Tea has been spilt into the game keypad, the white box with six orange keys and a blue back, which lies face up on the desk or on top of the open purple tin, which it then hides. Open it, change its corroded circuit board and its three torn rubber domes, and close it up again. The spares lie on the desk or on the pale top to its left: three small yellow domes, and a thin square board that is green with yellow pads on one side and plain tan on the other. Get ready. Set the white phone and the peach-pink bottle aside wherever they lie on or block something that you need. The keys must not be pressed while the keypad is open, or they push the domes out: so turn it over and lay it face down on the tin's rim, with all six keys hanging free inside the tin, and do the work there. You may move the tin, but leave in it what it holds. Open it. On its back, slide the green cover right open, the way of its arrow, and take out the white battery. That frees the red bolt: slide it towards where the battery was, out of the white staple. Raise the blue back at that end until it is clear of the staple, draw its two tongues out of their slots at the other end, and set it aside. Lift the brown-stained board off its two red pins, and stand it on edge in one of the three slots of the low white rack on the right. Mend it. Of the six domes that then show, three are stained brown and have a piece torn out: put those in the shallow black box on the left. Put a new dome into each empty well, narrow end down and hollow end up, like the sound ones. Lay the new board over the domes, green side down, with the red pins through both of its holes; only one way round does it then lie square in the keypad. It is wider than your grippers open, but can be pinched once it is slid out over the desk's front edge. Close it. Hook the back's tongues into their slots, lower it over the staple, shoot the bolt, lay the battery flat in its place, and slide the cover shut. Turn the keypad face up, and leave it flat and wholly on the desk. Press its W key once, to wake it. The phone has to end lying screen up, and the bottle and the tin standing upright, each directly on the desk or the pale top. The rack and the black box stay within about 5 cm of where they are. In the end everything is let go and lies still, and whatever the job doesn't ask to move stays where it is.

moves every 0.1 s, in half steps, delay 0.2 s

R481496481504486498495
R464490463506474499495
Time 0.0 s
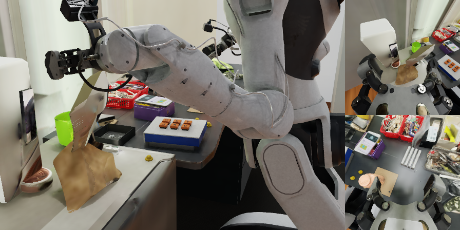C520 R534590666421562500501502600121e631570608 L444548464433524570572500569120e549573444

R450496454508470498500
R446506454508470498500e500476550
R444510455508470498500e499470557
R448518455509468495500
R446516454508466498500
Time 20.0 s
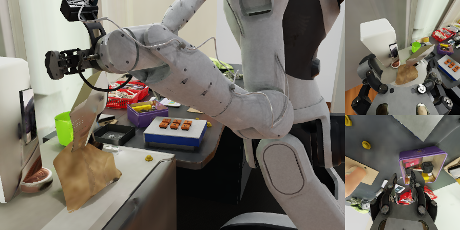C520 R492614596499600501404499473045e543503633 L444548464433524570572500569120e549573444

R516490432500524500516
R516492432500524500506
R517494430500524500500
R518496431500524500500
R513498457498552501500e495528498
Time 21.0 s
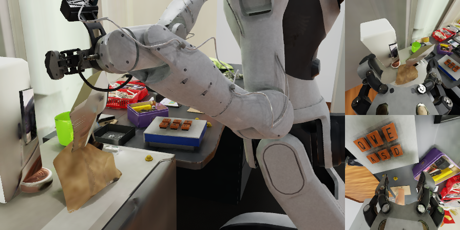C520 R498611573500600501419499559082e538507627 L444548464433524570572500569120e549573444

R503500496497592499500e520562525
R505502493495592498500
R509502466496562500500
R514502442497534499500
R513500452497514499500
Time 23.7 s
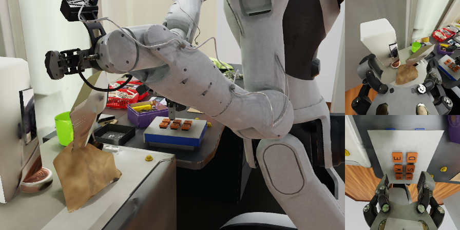C520 R502616553500600500524500597082e529506611 L444548464433524570572500569120e549573444

R503518501e489472467
R496512509
R497512506
R498512501e493484474
R500512500e494478467
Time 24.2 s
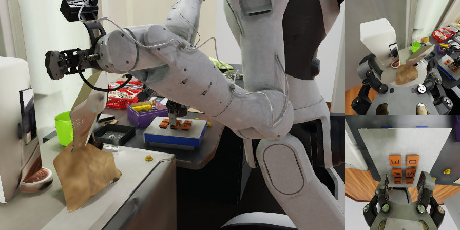C520 R502620553501600500524500597082e528505607 L444548464433524570572500569120e549573444

R495508507
R497506506
R498504501500502500494
R500502500500502500494e499492489
R500502500500500500488e499490489
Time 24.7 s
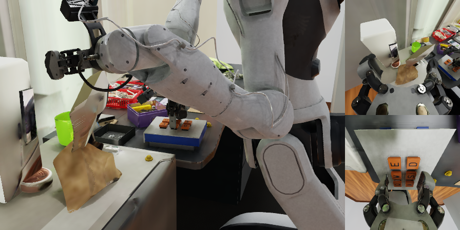C520 R502622554501600500525500597080e527503603 L444548464433524570572500569120e549573444

R497500504501500502488
R499500503500500500488
R502500499499500498488
R501500497500500500488
R499500498500500500494
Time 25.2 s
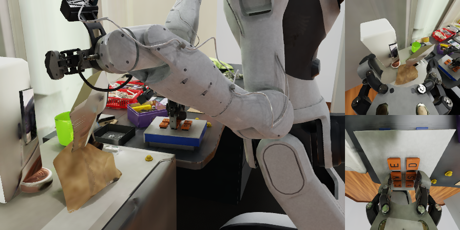C520 R502622554501600500525500597064e527502602 L444548464433524570572500569120e549573444

R500500500500500500494
R500500500500500500494
R498500501500500500504
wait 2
R500488500
R500476500
R493448517500484500500
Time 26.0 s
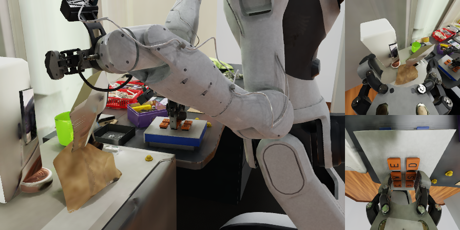C520 R502622554501600500525500597064e527501602 L444548464433524570572500569120e549573444

R483424536500468500500e522416504
R470424557502466504500e528414510
R466432568502468504500
R473446567501474502500
R472456565501476502500
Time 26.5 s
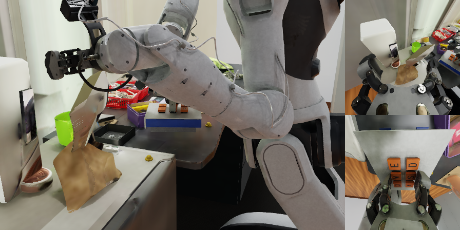C520 R500608561502600499503501600064e531488604 L444548464433524570572500569120e549573444

R475464559501478502500
R472470561501480502500
R469472565501478502500
R469476565501480502500
R481486537501450502500e510498519
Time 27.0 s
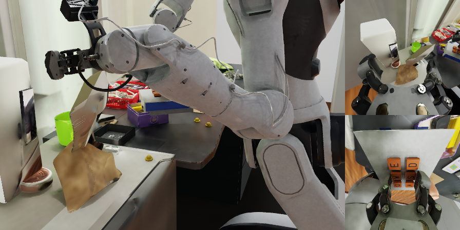C520 R494599576502600499479501598064e537478608 L444548464433524570572500569120e549573444

R491494514501418502500e504502512
R500498496500408500500
R501498497500408500500
R498498501500408500500
R497498504501410502500e503510523
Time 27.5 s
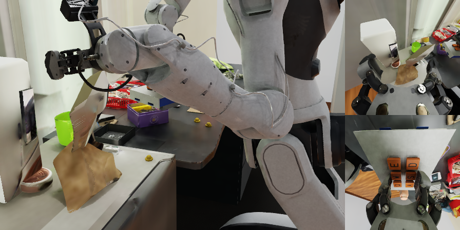C520 R492597582501600501425500566064e538477611 L444548464433524570572500569120e549573444

R498498501501410502500e506518536
R500500491496410500500
R490498519497438499500
R478496553498468501500
R469496565499480503500
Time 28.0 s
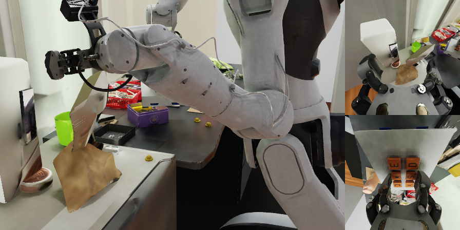C520 R492597584501600501402501483064e539480616 L444548464433524570572500569120e549573444

R473508560500480500500
R474514553500478500500
R483510532498488501500
R488516520498490501500
R489524517498484501500e489506488
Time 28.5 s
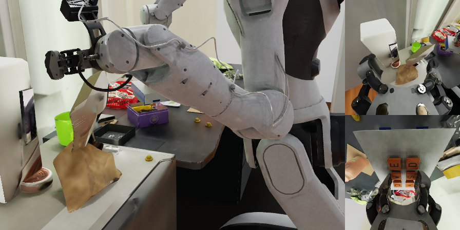C520 R486599599500600502406500465064e541485623 L444548464433524570572500569120e549573444

R490526519498486501500e486500478
R491518521502488499500
R490508515
R495510503
R497512499e490492478
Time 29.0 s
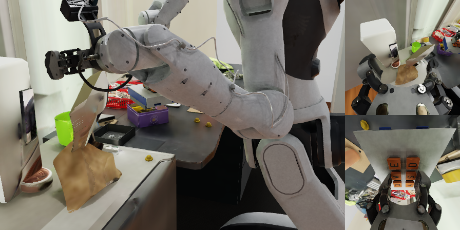C520 R485604603500600501411501454064e539487621 L444548464433524570572500569120e549573444

R498512501e488490474
R497508506
R495508503
R497508499
R497506499e493494483
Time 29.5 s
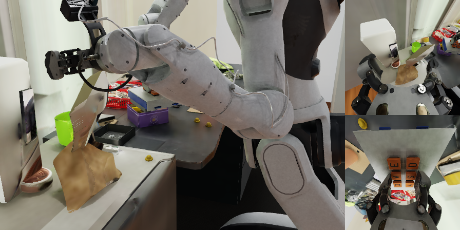C520 R485607603500600501411501454064e537487618 L444548464433524570572500569120e549573444

R496506500e491492480
R496502502501500502519
R496500502501500502519
R498500501501500502513
hold
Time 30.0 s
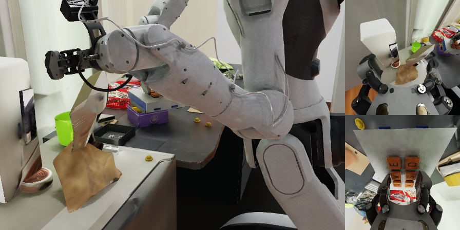C520 R484608603500600501411500455075e536487616 L444548464433524570572500569120e549573444

hold
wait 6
R501486502
R501472502
R513470507492514498518
R526476511485528492518
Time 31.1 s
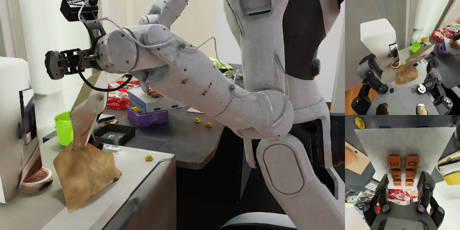C520 R485606603499600501411500455082e537485617 L444548464433524570572500569120e549573444

R541484521482534492511
R547488524483534493500e533478532
R555492527484536495500e538476532
R556492529487534498500
R559494529487534498500
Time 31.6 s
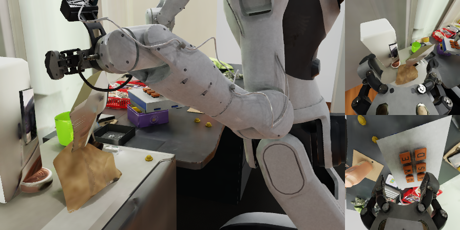C520 R493602606503599487402500480100e544481623 L444548464433524570572500569120e549573444

R558494528486536499500
R559494529485536501500
R559496529485536501500
R561496528487536500500
R561498528488536504500e584500550
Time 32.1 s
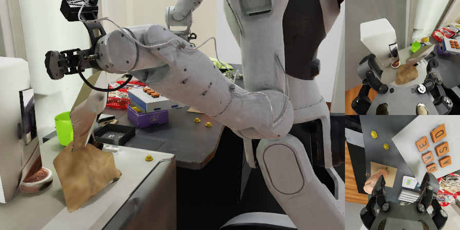C520 R508600614497596474401500512100e558477635 L444548464433524570572500569120e549573444

R560498527488538504500e593506550
R559498525488538504500
R557498526489538506500
R557498526489538506500
R557500526489538506500
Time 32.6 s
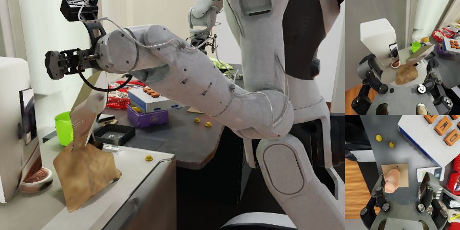C520 R524600622481593467412499548100e580477646 L444548464433524570572500569120e549573444

R552500524492534507500
R533500514495522503500
R525500512496518502500
R525502514497520504500
R528504510497520504500
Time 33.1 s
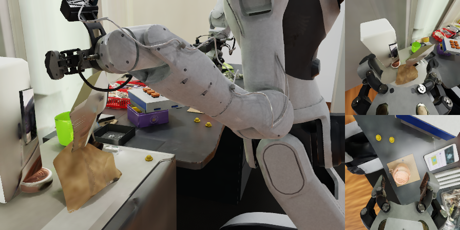C520 R535600627470590468426500568100e595477648 L444548464433524570572500569120e549573444

R521502509497516504500
R511500503496508502500
R509502504498508501500
R509504504498512501500
R511506503496512502500
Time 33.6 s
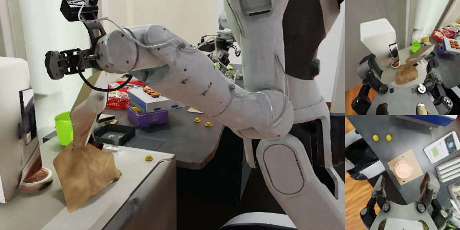C520 R540601629464589471436499577100e600476647 L444548464433524570572500569120e549573444

R509504504496512502500
R509504504498512501500
R510506501499512503500
R507504501498508501500
R504500498
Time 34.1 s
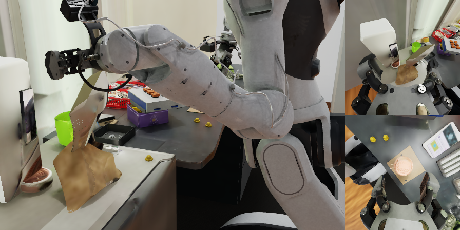C520 R542602631459588474445499584100e602476647 L444548464433524570572500569120e549573444

hold
hold
hold
R478506489
R461510478
R467506481
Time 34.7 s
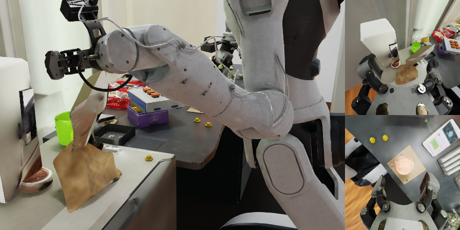C520 R541603630459588475447500585100e603478648 L444548464433524570572500569120e549573444

R486518491
R496530500
R500530500
R501524502
R501520502
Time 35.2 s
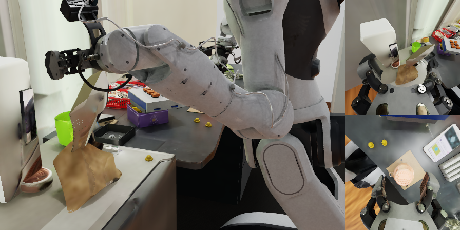C520 R537607627459587474447500585100e602484651 L444548464433524570572500569120e549573444

R501518502
R499516503
R499514503
R498512501
R500508500
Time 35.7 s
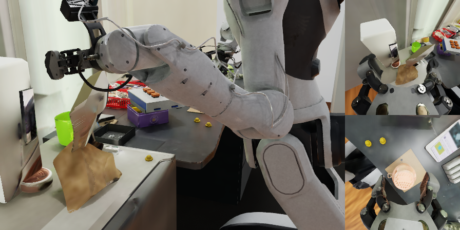C520 R537612627459587474447500585100e602488653 L444548464433524570572500569120e549573444

R501508502
R499508503
R499506503501500502492
R499502503501500502492
R501502502500500500484
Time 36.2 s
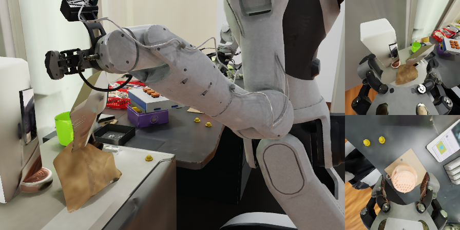C520 R537614627458587474447500585097e602491654 L444548464433524570572500569120e549573444

R501502502500500500484
R501500502500500500484
R500500500500500500484
R500500500500500500484
R500500500500500500484
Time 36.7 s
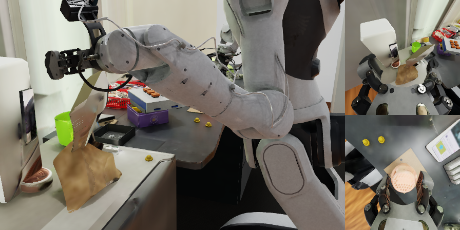C520 R537614628458587474447500585073e602491654 L444548464433524570572500569120e549573444

R500500500500500500484
R500500500500500500492
R498500501500500500492
R498500501500500500492
hold
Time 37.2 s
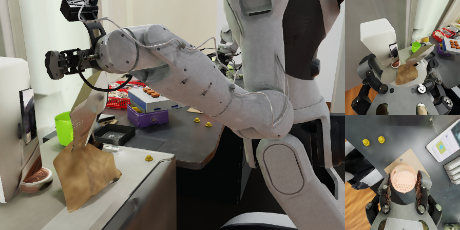C520 R537614627458587474447500585067e602490653 L444548464433524570572500569120e549573444

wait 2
R500492500
R500484500
R490444481498494501490
R479408461498490501490
R466406446501488502490
R464422438503488501490
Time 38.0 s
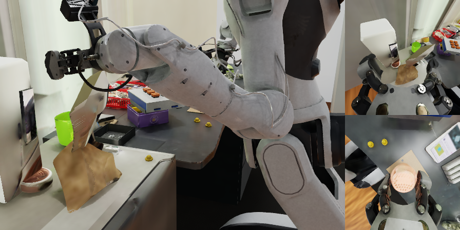C520 R536606625459587473446501584067e601485652 L444548464433524570572500569120e549573444

R464442433501490502490
R465456439499490503490
R469462442499492503490e476482490
R468470440501492502490e468486492
R470476437500490500490
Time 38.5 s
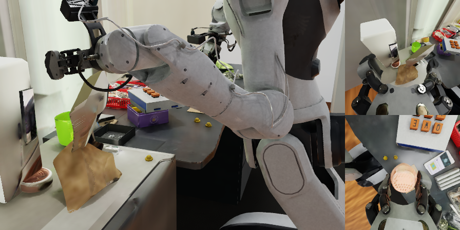C520 R527590611461587470439500580067e598474646 L444548464433524570572500569120e549573444

R469478435500492500490
R469484435500492500490
R469490430499490498490
R468494433499492498490
R465500435500492500490e438514495
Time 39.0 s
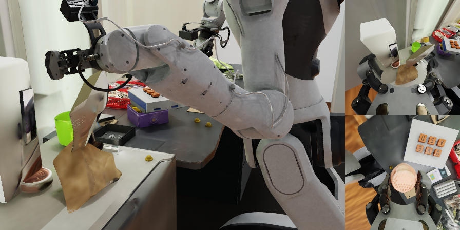C520 R518584594463587468434500575067e586473645 L444548464433524570572500569120e549573444

R467506434500492500490e434518492
R468506433498492501490
R469514435500492500490
R468520436500492500490
R469522435500492500490
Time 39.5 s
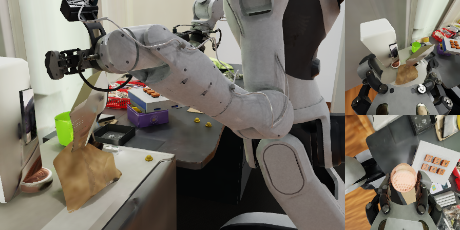C520 R509586578465587466430500572067e570476641 L444548464433524570572500569120e549573444

R469528439500492500490e435538481
R470534441498492501490e438546481
R473538442497494499490
R476544447499492498490
R476550452500492500490
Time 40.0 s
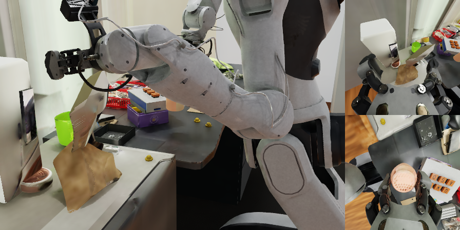C520 R501593563467587464426500567067e553484635 L444548464433524570572500569120e549573444

R478550455500492500490
R488532470
R493530483e484534495
R492534486500496500490e485538497
R497536486
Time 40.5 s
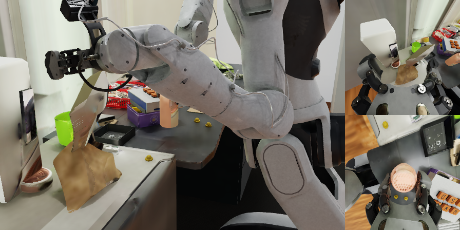C520 R497603555469587463423500564067e542492628 L444548464433524570572500569120e549573444

R498528488500496500490
R499524494
R499520498
R502518499
R502514499
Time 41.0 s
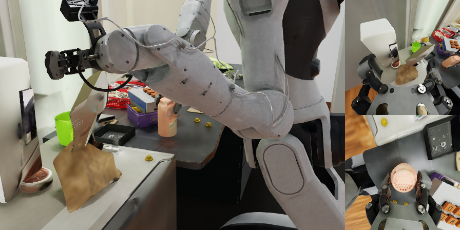C520 R495610553469587462421499562067e539498627 L444548464433524570572500569120e549573444

R502514499
R500512500
R500510500
R500508500
R499508498
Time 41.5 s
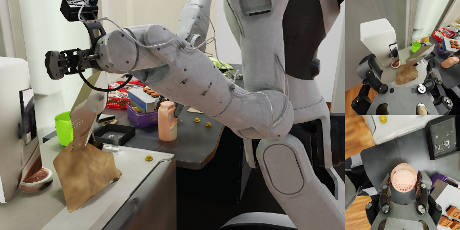C520 R496613553470587462421500562067e538501626 L444548464433524570572500569120e549573444

R500504500500500500530
R500502500500500500530
R500500500500500500520
hold
hold
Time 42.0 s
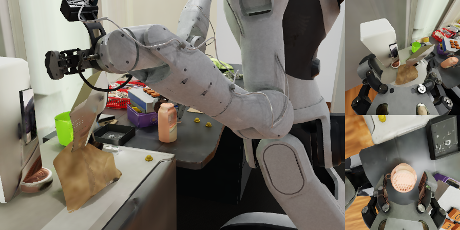C520 R495614552470587462421500562093e538501626 L444548464433524570572500569120e549573444

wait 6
R502460499
R502420499
R502424520499512498506
R510448544501526493506e544478544
R517472561502528492500e547492550
